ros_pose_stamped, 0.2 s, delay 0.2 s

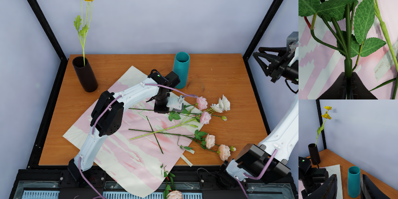R 291 -336 494, 73 68 -9, 68 -73 -1, 26. L 313 -57 74, -2 -16 -99, -99 14 0, 3. Camera -173 -5 959, 53 2 -85, 2 -100 -2
right_pose: {position: {x: 0.2907, y: -0.3356, z: 0.4938}, orientation: {x: -0.688, y: -0.265, z: -0.627, w: 0.252}}
right_gripper: {position: 0.0256}
left_pose: {position: {x: 0.3128, y: -0.0569, z: 0.0742}, orientation: {x: 0.655, y: -0.752, z: 0.054, w: 0.060}}
left_gripper: {position: 0.0031}

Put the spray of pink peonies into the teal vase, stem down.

right_pose: {position: {x: 0.2907, y: -0.3356, z: 0.4939}, orientation: {x: -0.688, y: -0.265, z: -0.627, w: 0.252}}
left_pose: {position: {x: 0.3422, y: -0.0548, z: 0.1982}, orientation: {x: 0.690, y: -0.698, z: 0.146, w: 0.123}}
left_gripper: {position: 0.0000}
